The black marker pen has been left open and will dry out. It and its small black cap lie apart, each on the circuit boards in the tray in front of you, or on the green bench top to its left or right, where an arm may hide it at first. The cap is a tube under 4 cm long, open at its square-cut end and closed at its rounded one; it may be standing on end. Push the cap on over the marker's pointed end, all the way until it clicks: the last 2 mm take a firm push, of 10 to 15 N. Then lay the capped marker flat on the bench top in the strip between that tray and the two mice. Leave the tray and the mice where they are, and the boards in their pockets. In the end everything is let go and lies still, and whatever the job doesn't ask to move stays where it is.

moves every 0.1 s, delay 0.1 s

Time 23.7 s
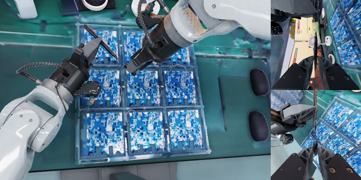C569 R528634303461591484566540564011e619550283 L507635324550512586494599489010e446616194

Re495493498 L502498502
Re496493498
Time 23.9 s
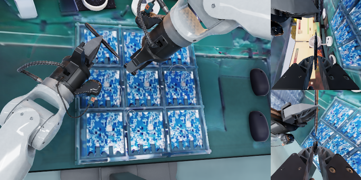C569 R527634303460590483565541564011e619549283 L508634324550511586495599490010e446617194

R501500502
hold
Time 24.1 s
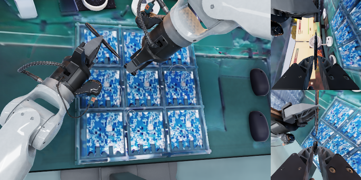C569 R527634303461590483565540564011e618548283 L508634324550511586495599490010e446617194

hold
hold
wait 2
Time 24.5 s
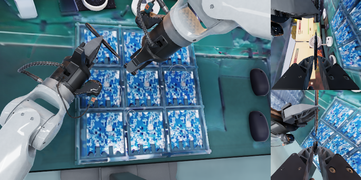C569 R527634303461591484566540564011e618548283 L508634324550511586495599490010e446617194

hold
hold
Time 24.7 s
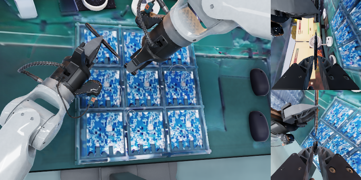C569 R527634303461591483566540564011e618548283 L508634324550511586495599490010e446617194

L502500498
L503501496499499500491
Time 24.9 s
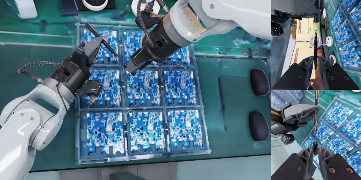C569 R527634303461591483566540564011e618548283 L508634324550511586495599490010e446617194

L504501494
L505502493499500499491
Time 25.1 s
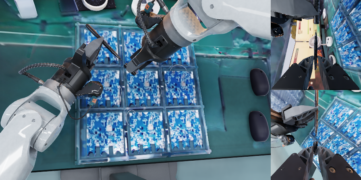C569 R527634303461591483566540564011e618548283 L508635323549511586495599490010e447617193

L506501493
L507499493
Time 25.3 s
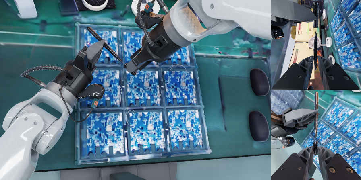C569 R527634303461591483566540564011e618548283 L509635322550511586496599489010e447617192

L509498492
L510499490
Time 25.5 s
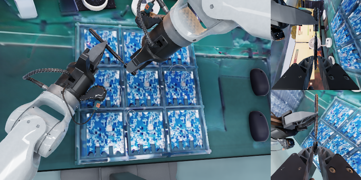C569 R527634303461591483566540564011e618548283 L511635320549511586496599489010e447617191

L510500489
L510500489
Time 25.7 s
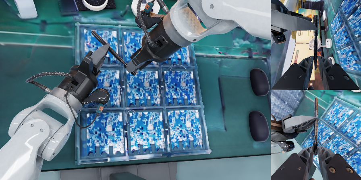C569 R527634303461591483566540564011e618548283 L512634319549511586496599489010e447617190

L510500490
L511499490
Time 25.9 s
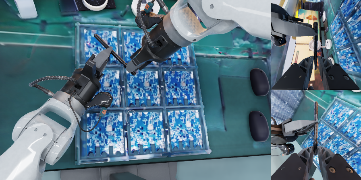C569 R527634303461591483565540564011e618548283 L514634317549511586496599489010e448617189

L510499491
L511499490
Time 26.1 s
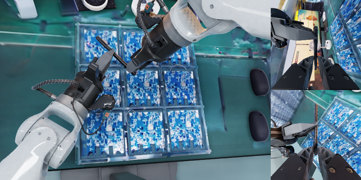C569 R527634303461591483565540564011e618548283 L515634316548511587496599489010e448616188

L511499491
R499500502 L510499492
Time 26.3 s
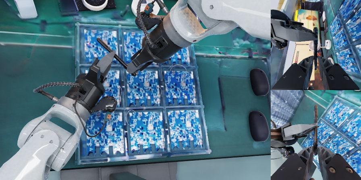C569 R528634302462591482565540564011e618548283 L516635315548511587496599489010e448616188

R498499503 L510498493
R498499503 L510498494
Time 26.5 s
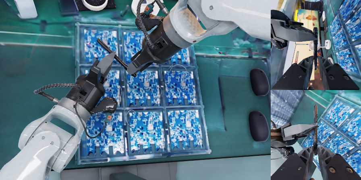C569 R528635302462591482565540564011e618548283 L516635314547512587496599489010e448616187

R498498504 L510497495
R498498504 L509497495
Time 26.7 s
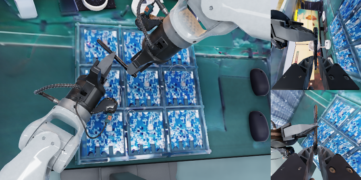C569 R528635302462591482565540564011e618548283 L516635314547512587496599489010e448616187

R498498504 L509497495
R498498504 L509497495
R498498504 L509497495
R498498504 L509497495
R498498504 L506497498
R498498504 L504497500
R498498504 L502497502
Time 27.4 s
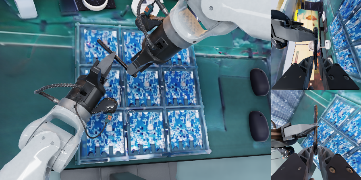C569 R528635302462591482565540564011e618548283 L516635315548512587496599489010e448616188

R498498504 L501497503
R498498503 L500498503
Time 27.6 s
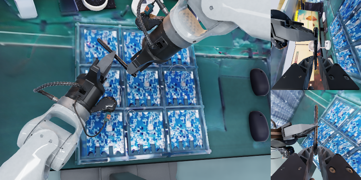C569 R528634303461591483566540564011e618548283 L516635315549511587496599489010e448616188

L499499503
L498500503
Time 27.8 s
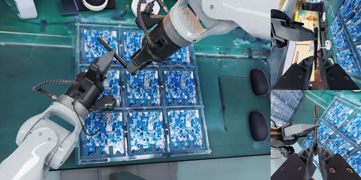C569 R527634303461590483566540564011e618548283 L516634316549511586496599489010e448617189

L497500503
L498500502
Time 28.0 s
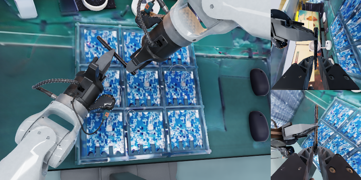C569 R527634303461590484566540564011e618548283 L515634316550511586497599489010e448617189

L498501502
R501501499 L498501502
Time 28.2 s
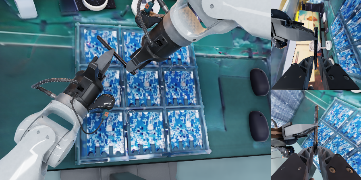C569 R527634303461590484566540564011e618548283 L515634316550511586497599489010e448617189

R501501499 L498501501
R501501498 L498501501
R501501498 L499501501
L499501501
L499501501
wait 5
L499500500500499500525
L500500500500499500525
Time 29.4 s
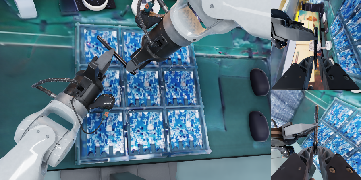C569 R527634303461591483565540564011e618548283 L515634317549511586497599489015e448617189

L501500497500500500518
R500499503 L503499495
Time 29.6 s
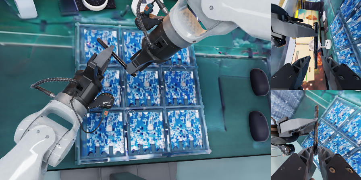C569 R527634302461591483565540564011e618548283 L514635316549512587496599489033e448616189

R500500503 L496497486
R500500503e495491497 L490495478
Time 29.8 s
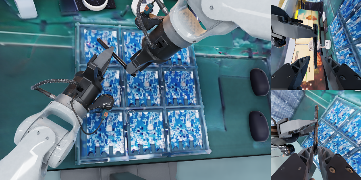C569 R527634302461591483565540564011e618547282 L514634315549511587496599489033e448614186

R507504501500502499490e495487495 L485496471
R513506498500503497490 L483496468
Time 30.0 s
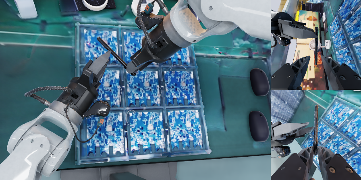C569 R528635303462591484567539563011e618546282 L511633309549511586496599490033e448610181

R512507496499502497490 L485497473
R520511496500504494490 L490499482
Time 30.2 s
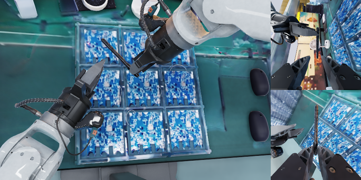C569 R531636302463591484568539562011e618544281 L508633303549511586496599489033e449606175

R529516494500507491490 L493497486
R530515494500506492490 L495497488
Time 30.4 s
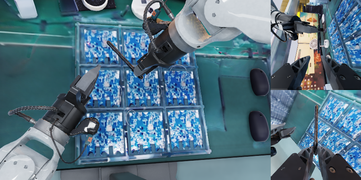C569 R536639301468594486574534558011e619543280 L506633301549511586496599489033e451603171

R530515494501506492490 L498498493
R532516494501507492490e503487491 L501498497
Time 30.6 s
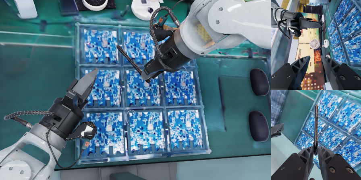C569 R541641301471595487577531556011e620541279 L505633299549512586496599489033e452603169

R533516492501507492490e503488491 L502498499
R534515493502507493490 L502498499
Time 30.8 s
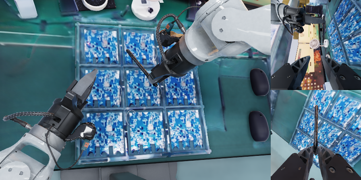C569 R548646300477597490582525552011e621539277 L505633299549512587496599489033e452602169

R535514492502507493490 L502498499
R534514492501507494490 L502498499
